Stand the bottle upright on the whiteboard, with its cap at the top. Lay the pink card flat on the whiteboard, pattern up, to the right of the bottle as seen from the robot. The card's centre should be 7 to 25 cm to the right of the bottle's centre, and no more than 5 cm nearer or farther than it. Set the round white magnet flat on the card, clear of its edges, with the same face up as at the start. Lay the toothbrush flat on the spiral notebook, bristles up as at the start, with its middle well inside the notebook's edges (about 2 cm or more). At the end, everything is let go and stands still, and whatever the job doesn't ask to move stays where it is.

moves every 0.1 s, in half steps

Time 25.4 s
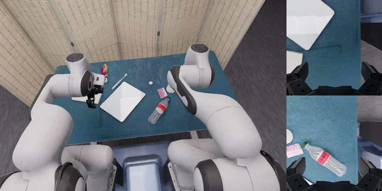C559 R557704377501600501502501400085e560619258 L430707367499600496503496400085e435620252

R495516510500488500483 L506514525502492500460
R490530519498474500483 L511530551504484500460
R490536521498470500483 L514536558502480500460
R489546525496468500500 L519550568500476500460
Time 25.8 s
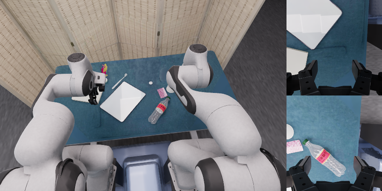C559 R556705379500600502509502400068e560619259 L430708371499600500507500400056e435619254

R493552527496468500500 L522558579498472498468
R495552528496466500500 L525560589498470498480
R498544524496472498500 L523550575496474496493
R498544522498472498500 L522550577496474496500
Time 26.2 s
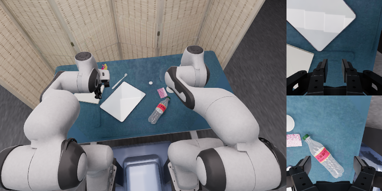C559 R553711382499600501525501403068e562616266 L433716382497600501520502402024e436614268

R498544524498470498500 L522550581496472496500
R497546526498466498500 L525552589496468496500
R500540522498472496500 L523546575496474496500
R500542522498470496500 L524550577494474495500
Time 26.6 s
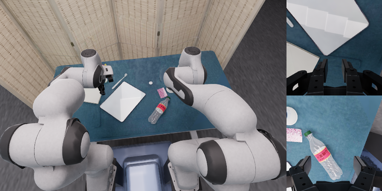C559 R552714385499600501536501407068e562615270 L435721392497600502530502405024e436612280

R500544524498468496500 L524552581497472494500
R497546526498466498500 L525556589496468496500
R500542522498472498500 L521548574496474496500
R500542524498472496500 L522552577496474496500
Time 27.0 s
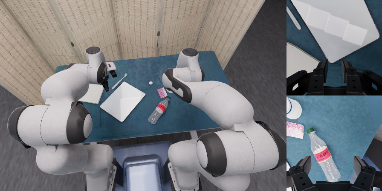C559 R550719388499600501550501413068e563613276 L438728403499600501543501410024e435612296

R499544526498470496500 L520554582496472498500
R499544528498466496500 L521556589498470498500
R499538526498472496500 L516548576498476500500
R499540528498470496500 L514552578498476500500
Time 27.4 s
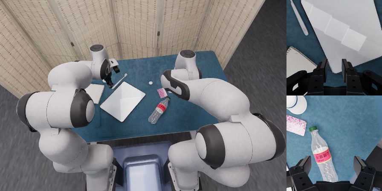C559 R549724390499600501561502421068e563613281 L441734413501600501554500416024e435615308

R499540530498468496500 L514554582498474502500
R499544532498466496500 L515556590498472502500
R501538528498472496500 L514550576498476502500
R501540530498472496500 L516554580498476502500
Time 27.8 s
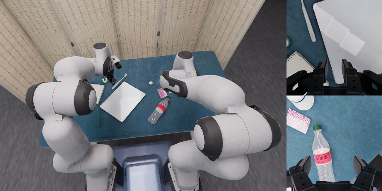C559 R548728393499600501571502430068e562612287 L443740423502600500564499423024e434619320

R499540532498470496500 L518556584498476504500
R497544534498466496500 L521558591498474504500
R499538530498472496500 L518552578500478504500
R497542532498470496500 L516554580498476504500
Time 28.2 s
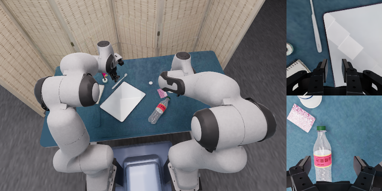C559 R546733396499600501580502440068e561612293 L446746434502600500572499431024e434624331

R497544534498466496500 L514558582498474504500
R497546534498464498500 L511556586500474504500
R494556540498458498500 L507544565497482506500
R490564543498452498500 L504532543497490506500
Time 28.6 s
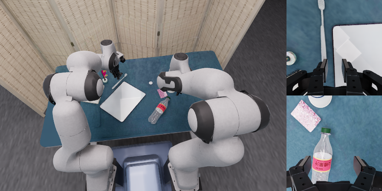C559 R545738400499600501590501456068e559612300 L448752444503600501579498439024e434631339

R485570547498448498500 L500520522497494506500
R483576551496448498500 L497510508497496506500
R481576550496448500500 L496506504497496506500
R481578550496448502500 L494504501497498506500
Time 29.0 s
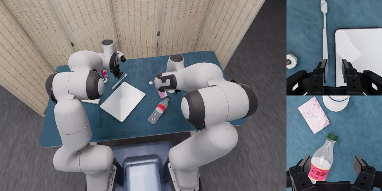C559 R543746405501600501598499481068e556614311 L448753445502600501580499440024e435633342

R481576550498448502500 L496506500497498506500
R481576548498448502500 L500506500
R482558536498462502500 L502506502
R481556532498466502500 L502506502
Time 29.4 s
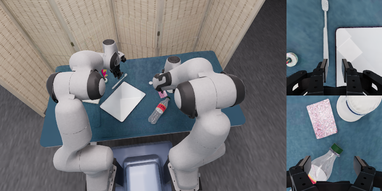C559 R542755411501600500600499505068e553617322 L448753445500600500581500441024e435633342

R481550528498468502500 L500504502
R483548526498468502500
R488538521498478504500
R490538521500480504500
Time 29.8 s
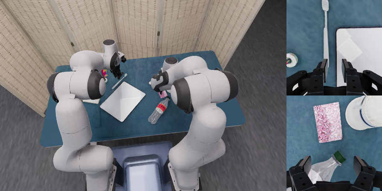C559 R540760413502600500598498519068e551619327 L448754446500600500581500441024e435633343

R492534519500482504500
R494534518500484504500
R494534516500484504500
R494532516500484504500
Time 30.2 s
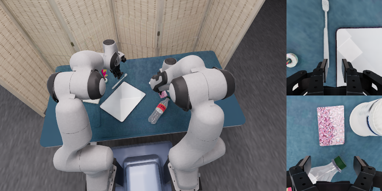C559 R539763415501600500596499527068e550621330 L448754446500600500581500441024e435633343

R494532516498484504500
R495532514498486504500
R495526514500492504500
R497522510
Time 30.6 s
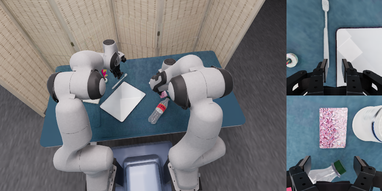C559 R538765416501600500594499533068e549622332 L448754446500600500581500441024e435633343

R497518508
R497514506
R497512506
R497512506
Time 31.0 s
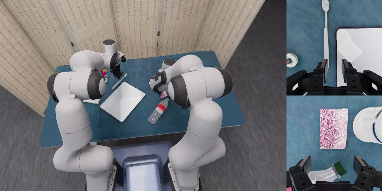C559 R538765416501600500594499533068e549623333 L448754446500600500581500441024e435633343

R499512506
R499510506
R500508504
R498504502
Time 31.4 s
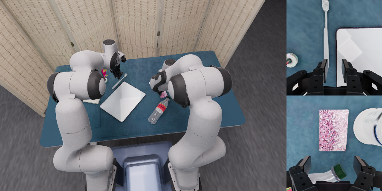C559 R538767417500600500594500533068e549623335 L448754446500600500581500441024e435633343

hold
R498496498
R500496498
R500496498
R500496498
R500496498
R500496498
R500496498
R500496498
R500496498
R500496498
R500524504500504500500
R499554512500508500500
R499556512500506498500
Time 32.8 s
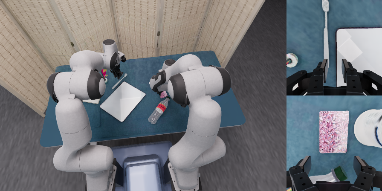C559 R538769417499600501595501532068e549624336 L448754446500600500581500441024e435633342

R499566510
R497566508
R495556510
R495548510
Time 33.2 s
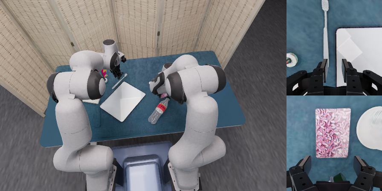C559 R538775417500600500595500532068e548627340 L448754446500600500581500441024e435633342

R495538510
R495532510
R495526508
R495520508
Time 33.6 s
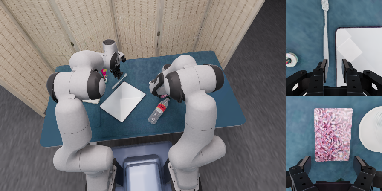C559 R538779417500600500595500532068e547629343 L448754445500600500581500441024e435633342

R495518508
R495516508
R495516506
R495516506
R497516506
R500512504
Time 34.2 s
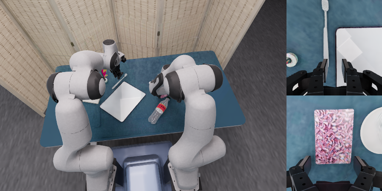C559 R538780418500600500595500531068e547630344 L448754445500600500581500441024e435633342

R500508504498502500474
R502502502500502500474
R502496500500500500475
R500500498498500500488
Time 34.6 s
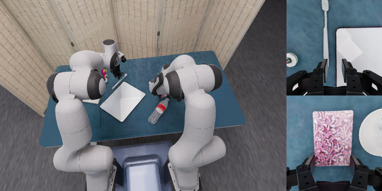C559 R538780419500600500595500530054e547631345 L448754445500600500581500441024e435633342

R498502496498500500488
R498500496498500500488
R498500496
R498500496
R498500496
R498500496
R498480496
R498460496
R500426496
R502392498
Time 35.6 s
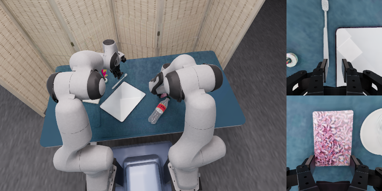C559 R537779419500600498595500530054e547631344 L448754445500600500581500441024e435633342

R504400498
R506420497
R511450493
R513476487
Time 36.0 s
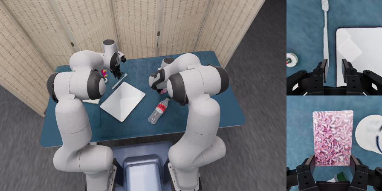C559 R536768420499600499596502529054e549625337 L448754445500600500581500441024e435633342

R514490485
R513496489
R508494497
R502494502
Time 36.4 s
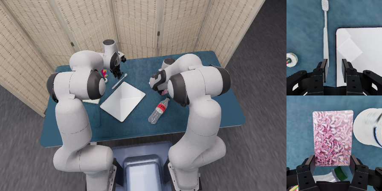C559 R538768418500600498595500530054e549624336 L448754445500600500581500441024e435633342

R497494506
R495496506
R496500504
R498502502
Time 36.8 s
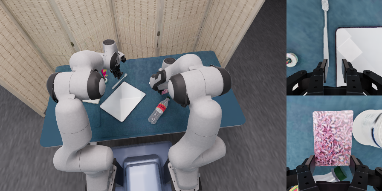C559 R538766418500600499595500530054e550624335 L448754445500600500581500441024e435633342

R498504502
hold
hold
hold
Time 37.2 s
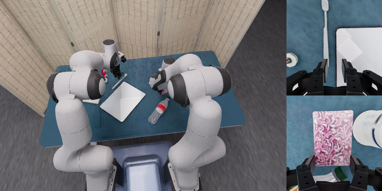C559 R538766418500600499595500530054e549624335 L448754445500600500581500441024e435633342

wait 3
L500522516
L503544532
L503568549
L502590562
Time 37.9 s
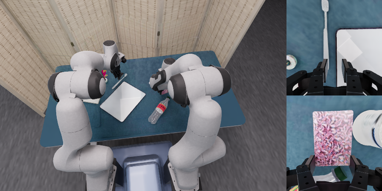C559 R538767418500600499595500530054e549624335 L448757447500600500581500441024e435636345

L501588566
L496588560
L491582553
L490572541
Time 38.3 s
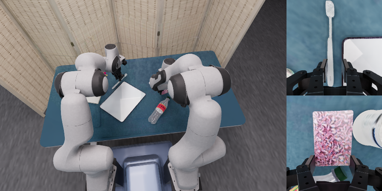C559 R538767418500600499595500530054e549624335 L448768452501600499581499441024e435643352

L493562531
L497548526
L500538522
L500528520
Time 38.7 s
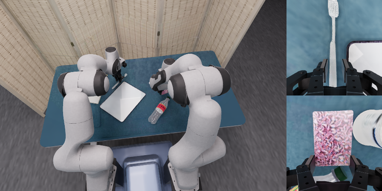C559 R538767418500600499595500530054e549624335 L447776453501600499581499441024e435648355

L500524520
L500518520
L500516520
L500514520
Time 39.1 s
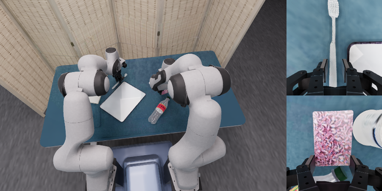C559 R538767418500600499595500530054e549624335 L447777453501600499581499441024e435649356

L500512518
L500512518
L500512518
L500510516
L501510512
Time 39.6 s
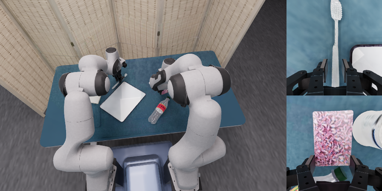C559 R538767418500600500595500530054e549624335 L447778455501600500581499441024e435650356

L503506506500500502476
L502502502500500500476
L500496500500500500476
L498496498500498500489
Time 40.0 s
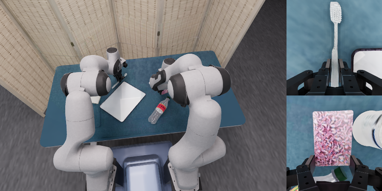C559 R538767418500600500595500530054e549624336 L447779456500600500580500440011e436652357

L498496496498498500489
L498496496498498500489
L501496494
L501496494
L501496494
L501496494
L500482496
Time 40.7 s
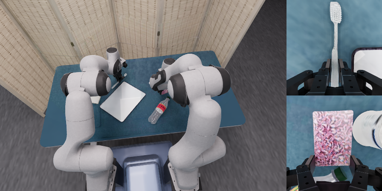C559 R538767418500600500595500530054e549624336 L447779456500600500580500441011e436652357

L502468496
L509442493
L516420486
L527408477
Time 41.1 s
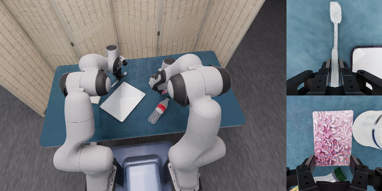C559 R538767418500600500595500530054e549624336 L447773456499600500580500440011e436649355

L535402467
L532430465
L522460466
L513486471
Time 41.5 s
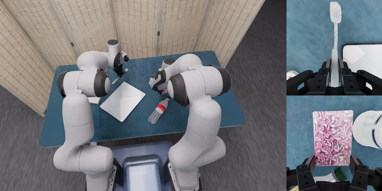C559 R538767418500600500595500530054e549624336 L451762455499600500580501440011e437643351

L506502477
L504504482
L505500492
L506494501
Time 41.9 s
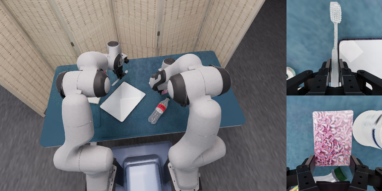C559 R538767418500600499595500530054e549624336 L451763452499600498581500441011e437642350

L506490505
L504492504
L502496504
hold
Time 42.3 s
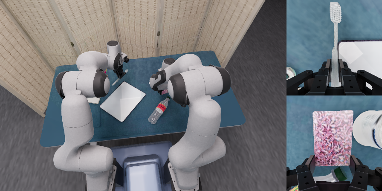C559 R538767418500600499595500530054e549624336 L451762452500600500581500441011e437641350

hold
L500504500
hold
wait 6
L495502473500506500490
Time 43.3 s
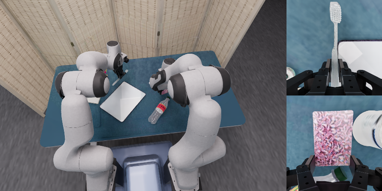C559 R538767418500600499595500530054e549624336 L451762452500600499581500442011e437641350

L488500444500512500490
L486498436500512500490
L482492416500514500490
L480484403500516500490
